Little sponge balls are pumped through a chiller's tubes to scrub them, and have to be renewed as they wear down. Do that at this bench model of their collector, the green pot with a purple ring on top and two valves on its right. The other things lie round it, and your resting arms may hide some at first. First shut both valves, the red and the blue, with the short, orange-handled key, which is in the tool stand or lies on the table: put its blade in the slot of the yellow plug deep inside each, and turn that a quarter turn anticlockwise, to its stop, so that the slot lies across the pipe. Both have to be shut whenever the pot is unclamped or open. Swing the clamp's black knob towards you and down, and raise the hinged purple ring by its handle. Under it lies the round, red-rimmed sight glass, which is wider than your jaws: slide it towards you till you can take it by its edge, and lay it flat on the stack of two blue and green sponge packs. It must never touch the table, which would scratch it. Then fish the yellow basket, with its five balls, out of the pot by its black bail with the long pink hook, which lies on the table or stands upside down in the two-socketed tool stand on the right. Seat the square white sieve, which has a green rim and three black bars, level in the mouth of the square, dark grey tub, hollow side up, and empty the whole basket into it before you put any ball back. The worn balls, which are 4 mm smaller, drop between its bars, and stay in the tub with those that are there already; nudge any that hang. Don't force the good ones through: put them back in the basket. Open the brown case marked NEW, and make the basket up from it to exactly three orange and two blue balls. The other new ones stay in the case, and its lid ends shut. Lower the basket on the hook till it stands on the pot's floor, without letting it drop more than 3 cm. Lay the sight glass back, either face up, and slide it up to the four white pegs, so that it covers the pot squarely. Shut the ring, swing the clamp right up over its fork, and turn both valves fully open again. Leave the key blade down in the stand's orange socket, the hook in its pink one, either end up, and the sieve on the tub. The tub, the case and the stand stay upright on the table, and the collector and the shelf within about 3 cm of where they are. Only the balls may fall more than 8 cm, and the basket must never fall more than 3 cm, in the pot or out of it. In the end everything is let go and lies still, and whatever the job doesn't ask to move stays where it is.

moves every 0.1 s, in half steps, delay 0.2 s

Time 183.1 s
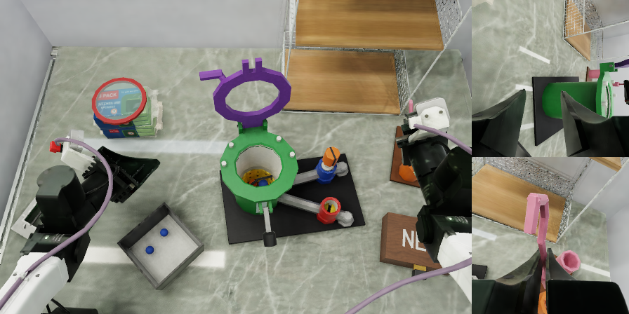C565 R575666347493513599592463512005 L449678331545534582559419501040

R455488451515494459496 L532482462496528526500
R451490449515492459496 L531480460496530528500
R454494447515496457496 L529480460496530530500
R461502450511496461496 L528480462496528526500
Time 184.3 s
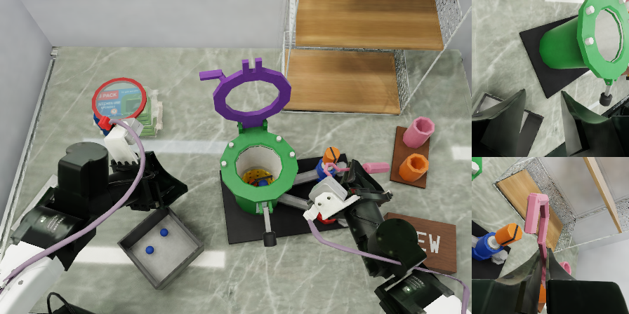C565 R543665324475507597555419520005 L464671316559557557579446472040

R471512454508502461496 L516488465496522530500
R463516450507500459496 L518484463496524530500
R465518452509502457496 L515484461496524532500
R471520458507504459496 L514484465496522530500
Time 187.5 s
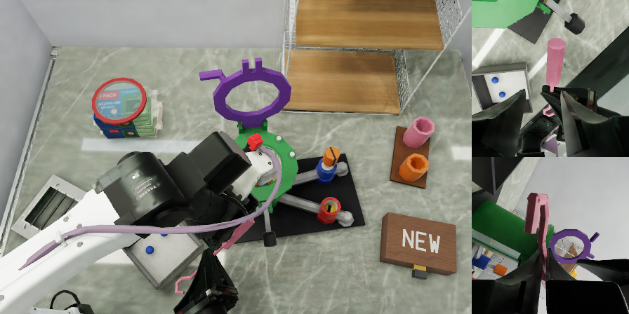C565 R476679287462525589448415501005 L486660293536591519563491423040

R494502502
R494502502
R494502502
R496502502
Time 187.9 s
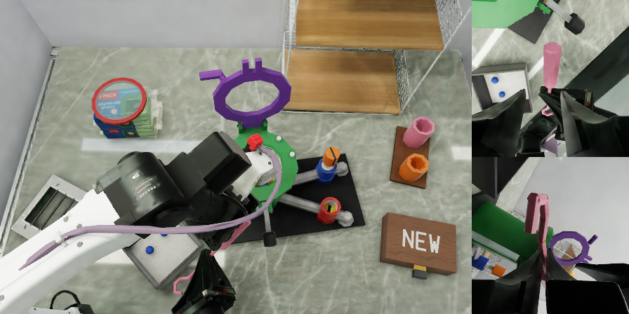C565 R475679287462525589446416501005 L486660293536591519563491423040

R496502500
hold
hold
hold
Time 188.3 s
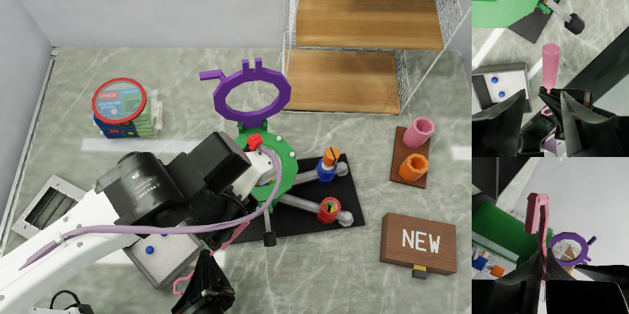C565 R474680287461525589446416500005 L486660293536591519563491423040

hold
hold
hold
hold
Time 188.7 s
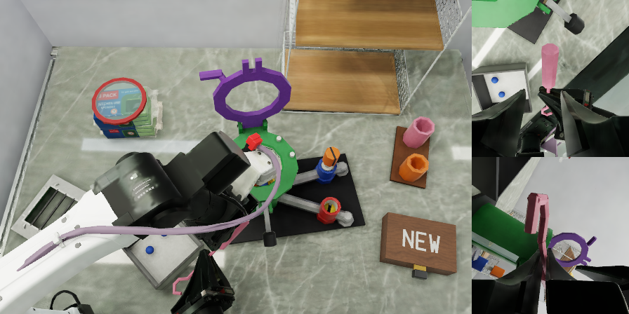C565 R474680287461525589446416500005 L486660293537591519563491423040

L510510499504502496500
L518520499509502489500
L518534497507502491500
L516542499506502494500
L514532507
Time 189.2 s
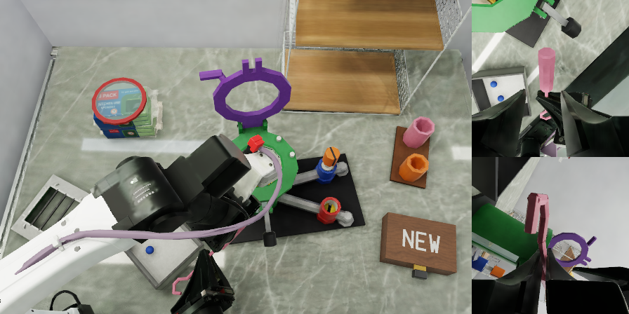C565 R474680287461525589446416500005 L487661292539590520562491422040

L513532511
L511530509
L509532507
L506530506
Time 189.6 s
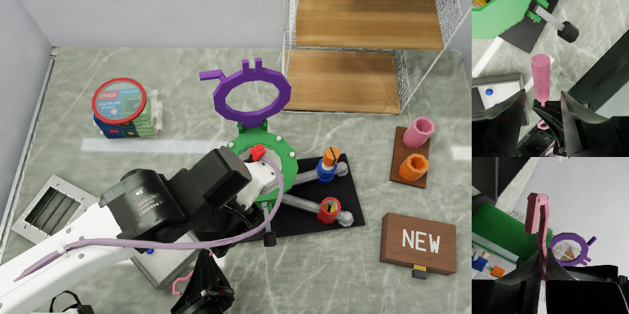C565 R474680287461525589446416500005 L489665292542588521561490421040

L502528506498498506500
L500528506498498506500
L498534504497498508500
L498538504497498508500
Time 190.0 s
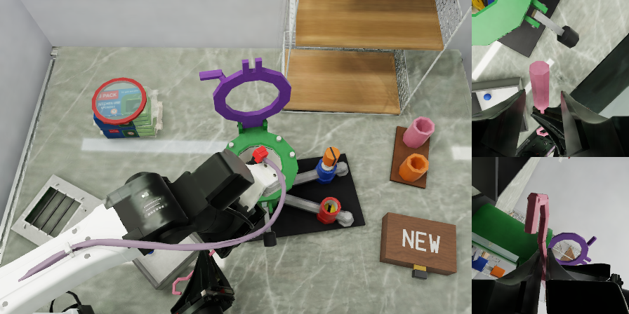C565 R474680287461525589446416500005 L490667292543588522561490421040

L498536502497498510500
L498532504497498508500
L498528504497498508500
L498526504497498508500
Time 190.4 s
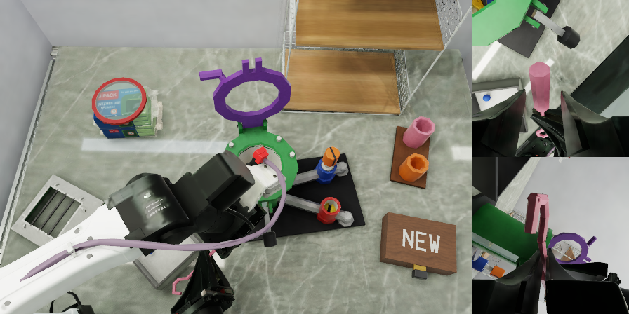C565 R474680287461525589446416500005 L491668293543588522561490421040

L496526504497498508500
L496526504497498508500
L496524502497500508500
L496518502
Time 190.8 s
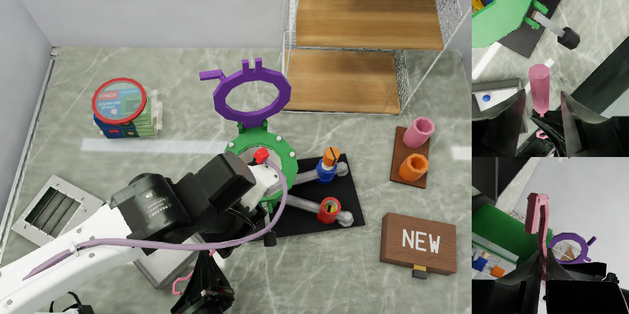C565 R474680287461525589446416500005 L491669293542588522561490421040

L496508502
hold
hold
hold
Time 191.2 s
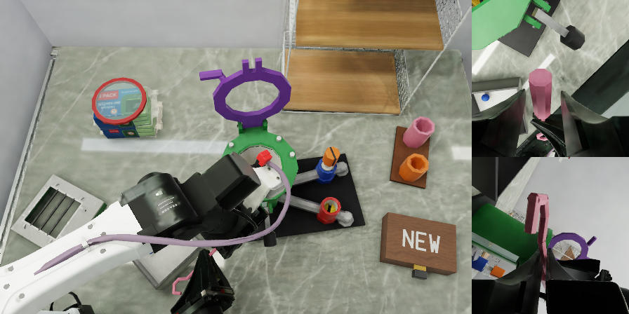C565 R474680287461525589446416500005 L491672293539590520561491422040

hold
L498498500502500500460
L498498500502500500460
L498498500502500500473
L498498500502500500481
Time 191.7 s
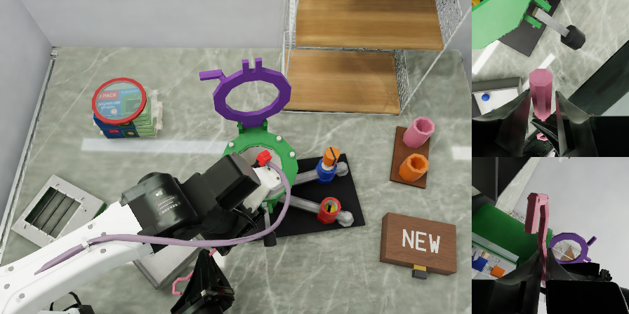C565 R474680287461525589446416500005 L491672293539590520562491422023

L498498502502500500481
L498498500502500500481
hold
hold
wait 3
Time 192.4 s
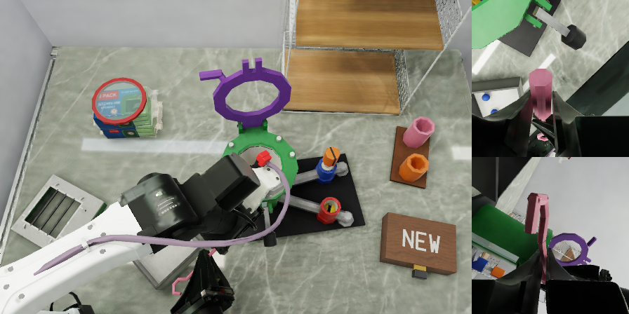C565 R474680287461525588446416500005 L490672293539590521562491422020

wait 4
R500500502500502500526
R500500502500502500526
R500500500500502500522
L504498496
R504506500 L504498494
R504506500 L504498494
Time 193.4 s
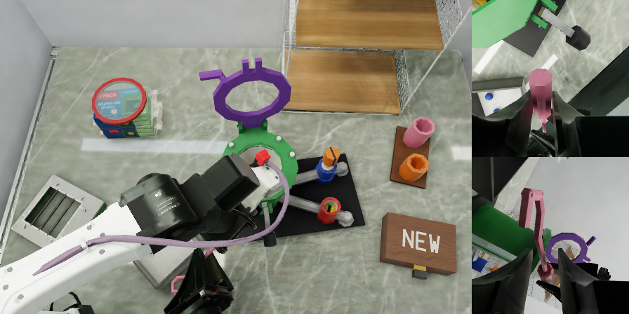C565 R474679287461525589447415500030 L490672294538590523562493422020

R502504500 L504498494
R506506502500500496500 L504498496
R510508501501502492500 L504498496
R517500491502504494500 L504498496
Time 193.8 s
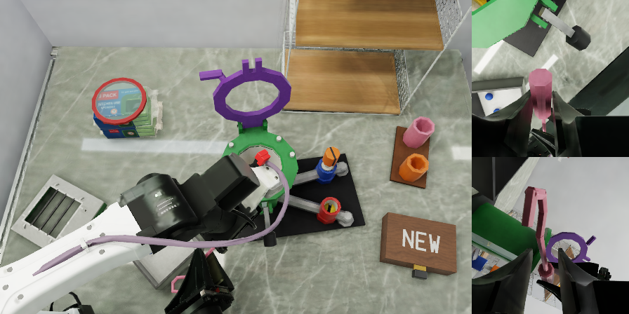C565 R474679287461525589446416500030 L490672294538590523562493422020

R525494478504506494500 L502498496
R527486452500502500500 L502498496496500498490
R527476428498498506500 L502498494
R524470432497496510500 L502498496
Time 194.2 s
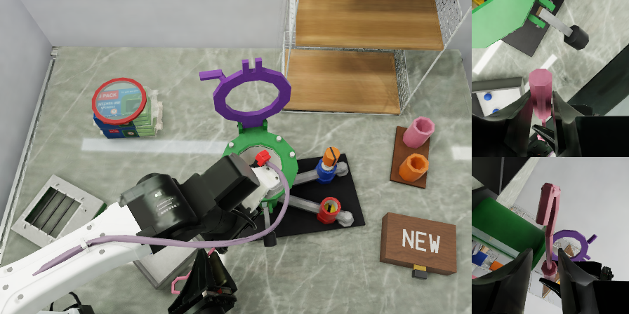C565 R476680286464526590442418500030 L490672293539590522562492422020

R521466459497500512500 L497470508503502490490
R517472489497504510500 L491442519509502483490
R514478505499506508500 L490428525513502479490
R512480505500504506500 L488410535516502475490
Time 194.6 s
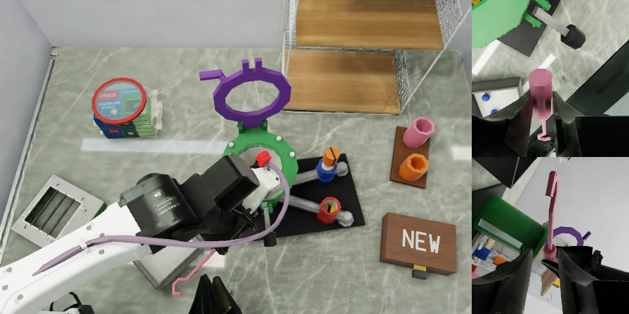C565 R477679275460526588443418499030 L490671292541589520561491421020

R508478505501504508500 L489404541518502473490
R508478505501504508500 L487404543518502473490
R508480503500502506500 L490430533513502481490
R506486504 L492430533515502481490
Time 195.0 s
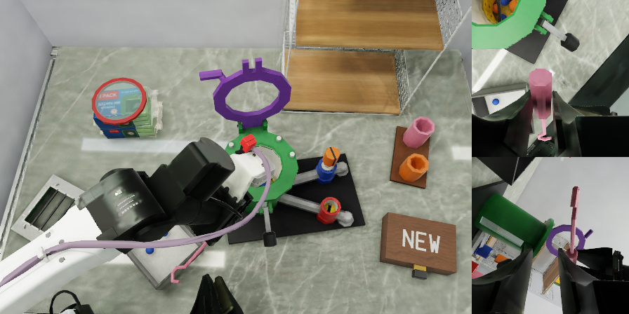C565 R478679275461526588443418500030 L489659296552582526558489419020

R504494504 L494426534517504479490
R502502502 L491414543518502475490
R500508502 L492418539519502477490
R500508502 L497410540522502474490
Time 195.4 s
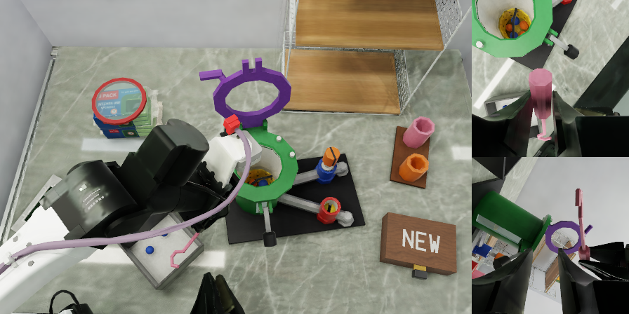C565 R479676275461525589446416500030 L487650300559575531556489418020

R500506502 L501410542524504472490
R500506502 L501402550526504468490
R500506500 L503418546522502472490
R500506500 L512414553528502468490
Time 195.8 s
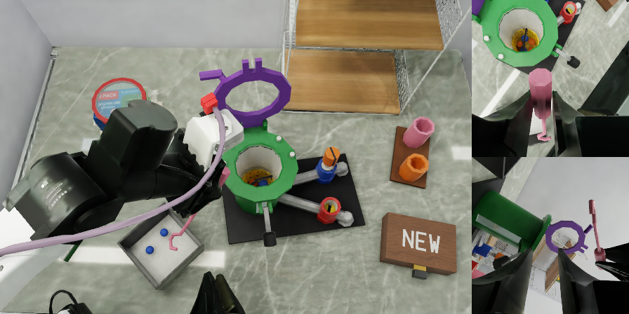C565 R479676276461525589447416500030 L485640304566566535555490417020

R500506500 L520412561534502464490
R500506500 L520426557528500468490
R500506500 L528432566534500464490
R500506500 L542444567536502462490
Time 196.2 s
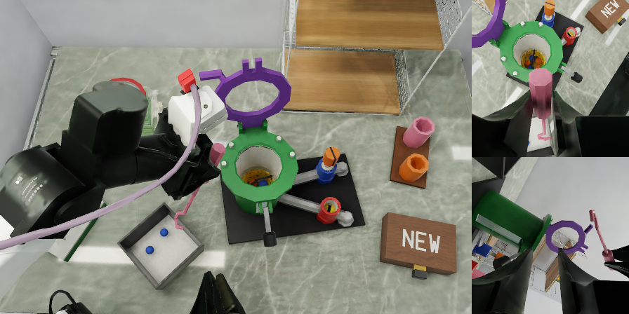C565 R479676276461525589446416500030 L485631310574554541553491416020

R500506500 L557454578539502455490
R500506500 L564458588539500453490
R500504500 L568452588541500449490
R498504500 L561446582539500451490
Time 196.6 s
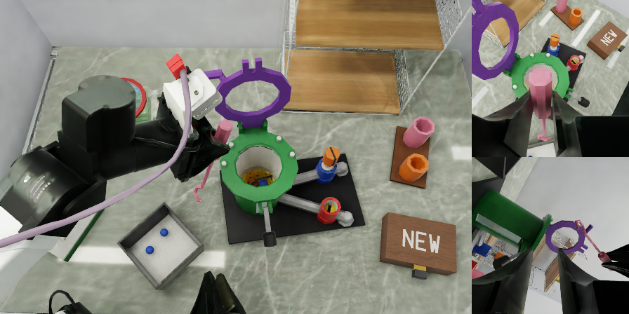C565 R479676276461525589446416500030 L490627317581538546551495414020

L555450575535498456490
L540470562526498466490
L527486548518498473490
L518498537511498479490
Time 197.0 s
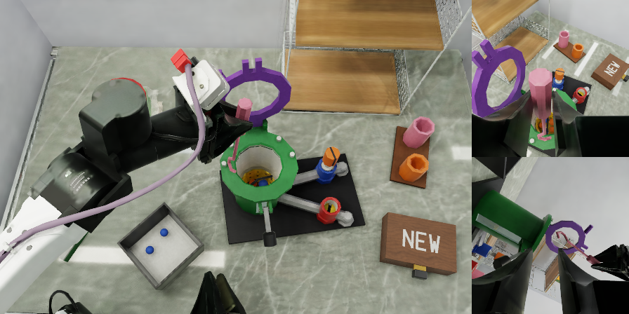C565 R479676276461525589446416500030 L498625326586516548549499413020

L514502533507498484490
L510506531505496488490
L508510532503496490490
L508516530503496492490
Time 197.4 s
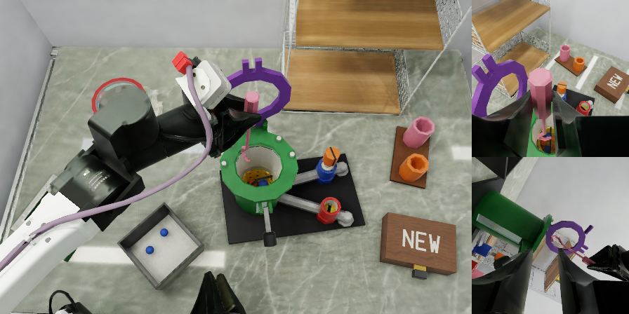C565 R479676276461525589446416500030 L501625328587507548548500413020

L508520530501496492490
L506516528501496492490
L504512524499496492490
L501504522502496494490
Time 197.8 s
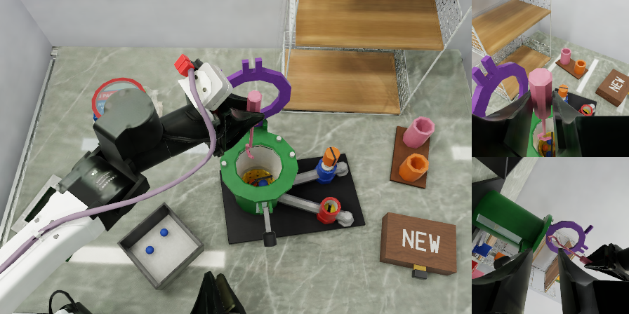C565 R479676276461525589446416500030 L502626329587505548548500413020

L501502522500496494490
L501504522500496494490
L499506520500496496490
L499506520
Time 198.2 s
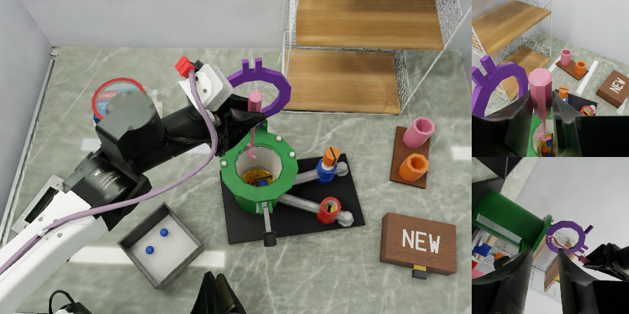C565 R479676276461525589446416500030 L502627330587503548548500413020

L497506514
L499502508
hold
hold
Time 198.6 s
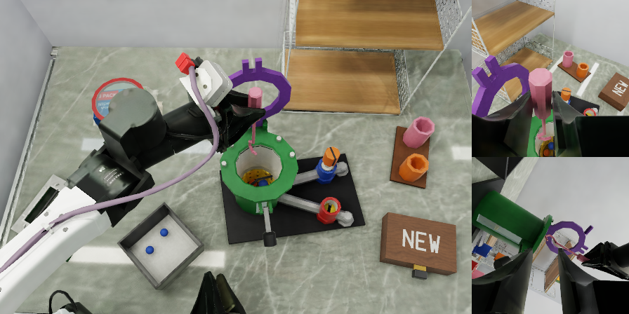C565 R479676276461525589446416500030 L502628332587502550550499413020

hold
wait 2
L500514500502498498490
L502524502506498496490
L502550502506498496490
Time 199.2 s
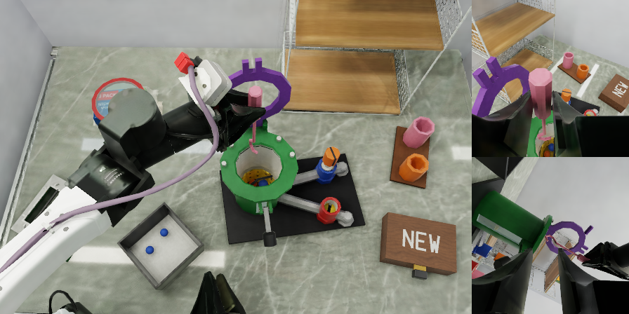C565 R479676276461525589446416500030 L502628332587501550550499413020

L502558502508498495490
L502562502508498493490
L502562504508498493490
L504558504508498493490
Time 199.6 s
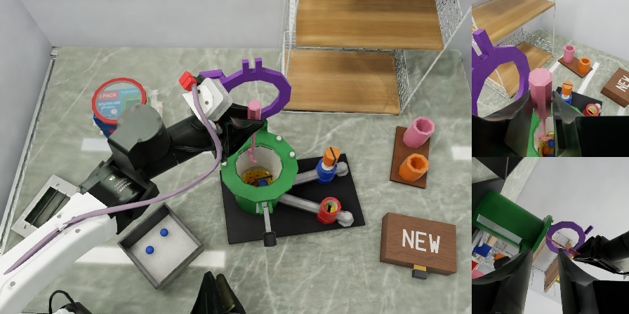C565 R479676276461525589446416500030 L502638332587502550550499413020

L504546504508498493490
L504524504510498493490
L502512506510498493490
L502508504510498493490
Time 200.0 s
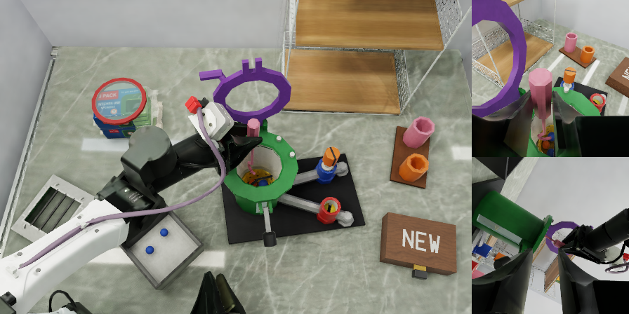C565 R479676276461525589446416500030 L502651332587503550550498413020

L502504504508498495490
L502510502
L502508502502498498490
L500510502
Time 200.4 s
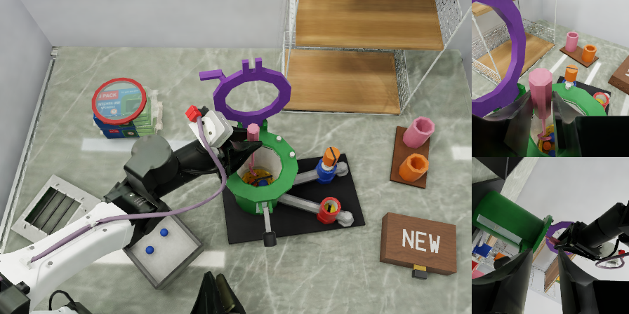C565 R479676276461525589446416500030 L502655332587501550550500413020

L502514502500498500490
L502516502
L502516502498498502490
L500512500
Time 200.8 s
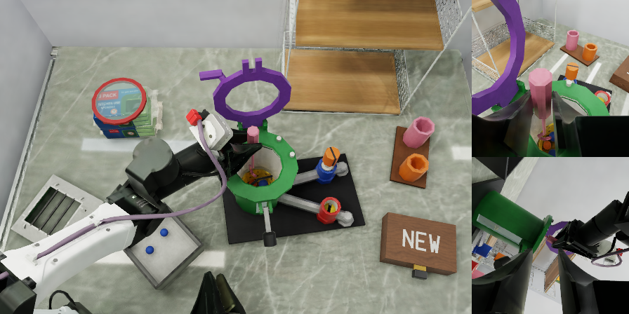C565 R479676276461525589446416500030 L502657332586500550550500414020

L502506500
hold
hold
hold
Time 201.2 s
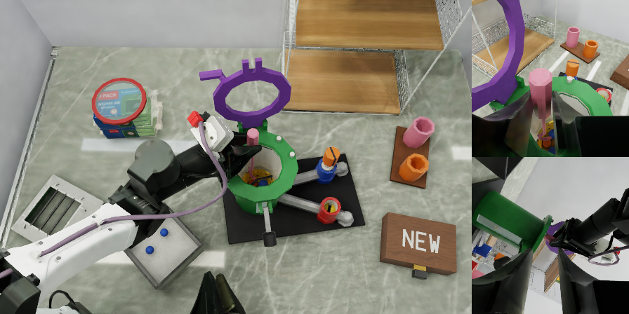C565 R479676276461525589446416500030 L502659332586502550550499414020

R514500503488506507500 L506500494
R526498506479510511500 L509500487500496500490
R541492509469516522500 L515500477
R553482513464520530500 L520496469502500500490
R561474512460524539500 L516490469502502500490
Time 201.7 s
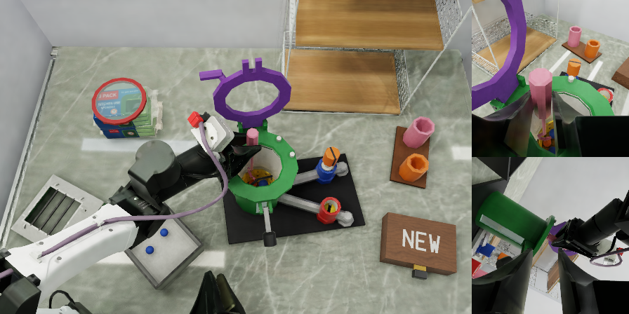C565 R480677276463530588447415506030 L502660332585503552552499415020

R561470512459526543500 L510486475
R561476512459528541500 L505480482502502500490
R563482510458528539500 L501476486
R563482508458528539500 L501466486500502500490
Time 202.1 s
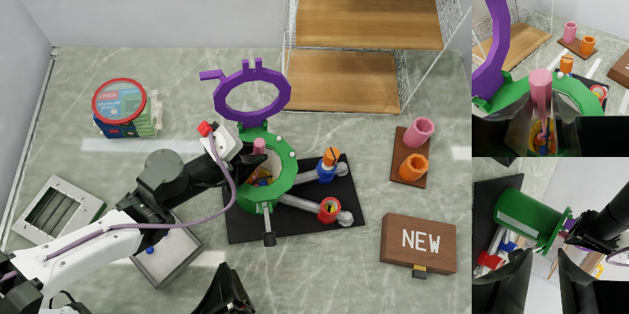C565 R486673279466537586462411524030 L504662329586504551551498414020

R563482506459526541500 L501456486
R561478506459526543500 L501448488
R556478504459526543500 L505436490
R552476505459526543500 L507410491
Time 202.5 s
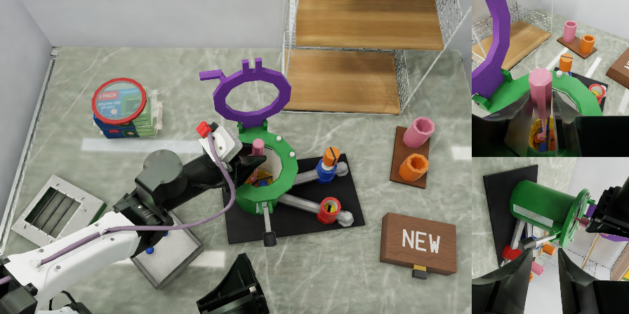C565 R494669282470548582485412546030 L504661328586506552552498414020

R550478503459526543500 L507392491
R550480503459526543500 L505376492
R548480501459526543500 L503372490
R534486496468518532500 L501404488
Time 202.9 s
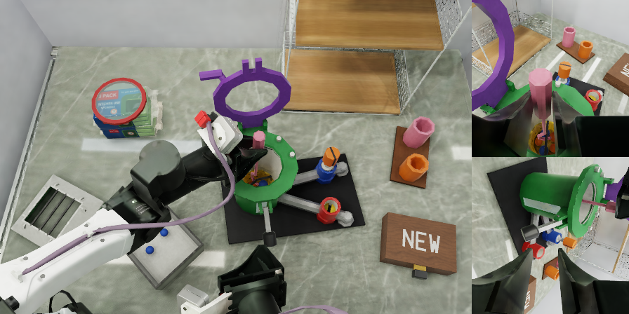C565 R500666284470556578505420559030 L504653328586505552552498414020

R532486494468518532500 L501408486
R534486494466518532500 L499408484
R530488494472514528500 L499418486
R532480496470516532500 L499398486
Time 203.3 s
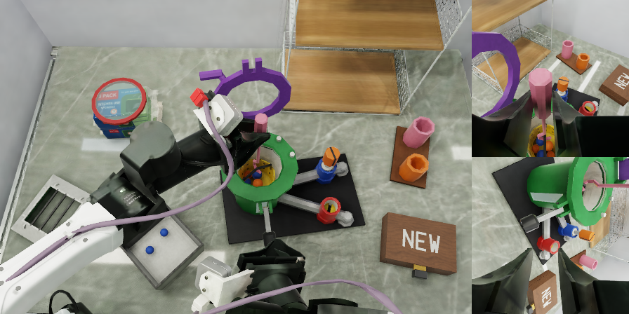C565 R506663286469562572524432569030 L505640329586505551552498414020

R532478494468516534500 L497394484
R526484494474514528500 L497410484
R528480494472516530500 L495398488504498500490
R528482492470514534500 L492402495500494502490
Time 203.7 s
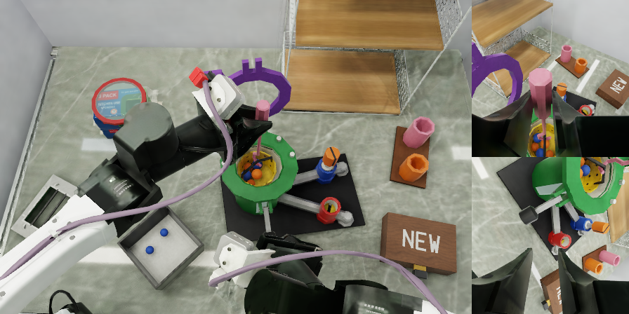C565 R511661288467567567539445574030 L505630329586505551552498414020

R524484492474512528500 L492420495
R528480494470516532500 L492422472502496500490
R525476490468514536500 L491440450502496500490
R530476494464518538500 L489462421498496502490
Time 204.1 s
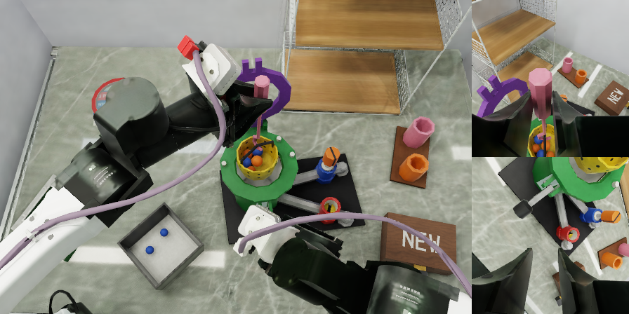C565 R516658289465570562551459575030 L504616330584503554554499416020

R534474494463518541500 L479450399504494500490
R517478485470510534500 L472442414508494495490
R515478491474512534500 L468452414508492495490
R516478495476514534500 L469478422502488500490
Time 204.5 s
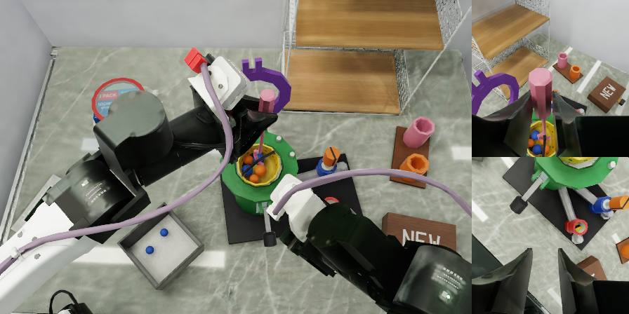C565 R522655292461573557565478573030 L505614320584506554554499416020

R516478499480512529500 L480504437498490504490
R508478493487506523500 L477504431498490506490
R493484482493498516500 L471494430500486502490
R487490481495496510500 L472490440502488502490
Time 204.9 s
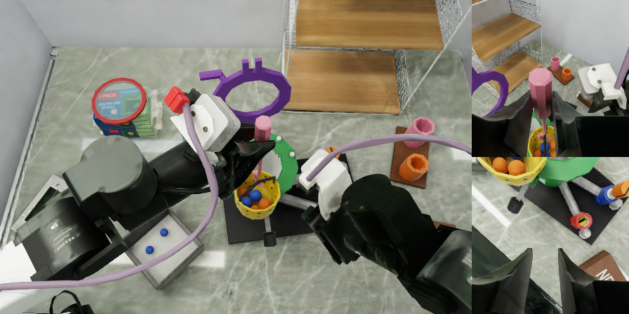C565 R527653294459573554574493567030 L503610308583503555555499417020

R491492485497498508500 L469482430502488498490
R491492487499498508500 L466476434504486496490
R491492489499498508500 L470484446502486498490
R493492490499498508500 L472490436502486496490
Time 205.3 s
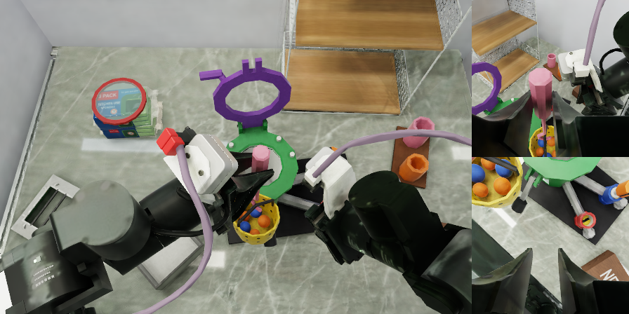C565 R527653293456573552574496567030 L502608297582502558558500418020

R495494492 L464496440502482494490
R496498496 L469502452502484496490
L467516456500484494490
L462526470500478494490
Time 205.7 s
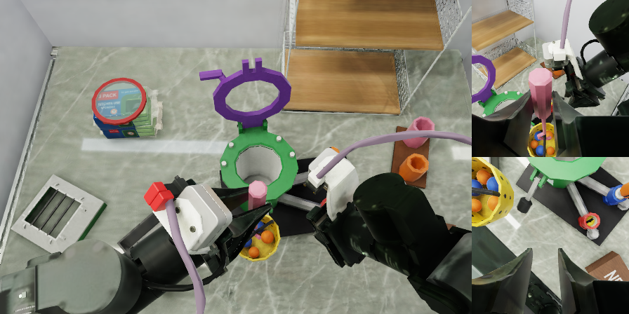C565 R526651292454572552574499567030 L501609284581501559559500419020

L465526478500480494490
L468538478500484494490
L468544494499482490490
L470536498499484490490
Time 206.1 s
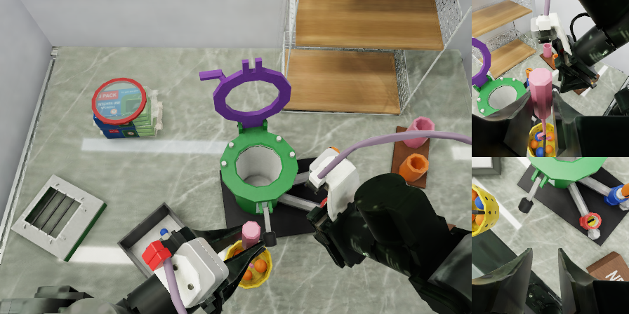C565 R526651292453572552574499567030 L499616277578502563563501422020

L475544492499488492490
L478542493499488490490
L480536495499490490490
L480548493499490492490
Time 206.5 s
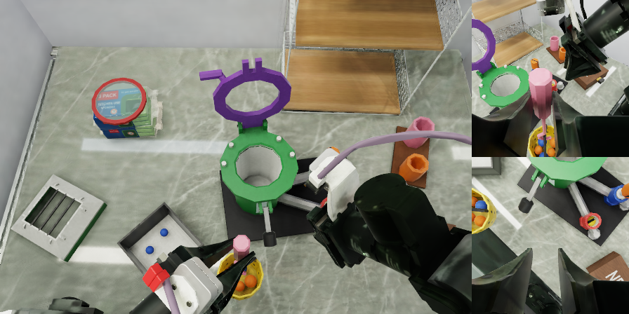C565 R526651292453572551574499568030 L495627276573502568568501427020

L482544493497492490490
L483538491497492490490
L485536491497496492490
L491526491497496490490
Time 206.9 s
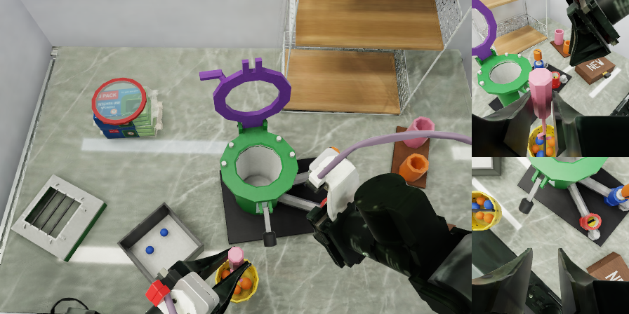C565 R526651292453572552574499568030 L493636275571502570570502429020

L491526491499498492490
L493522490500500494490
L493514492
L494508494
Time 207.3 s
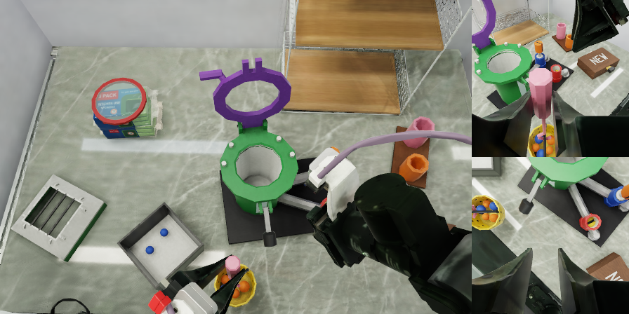C565 R526651292453572552574499568030 L492644273570502571571502430020

L496506494500500496490
L496508494
L496510496500500502490
L496512496
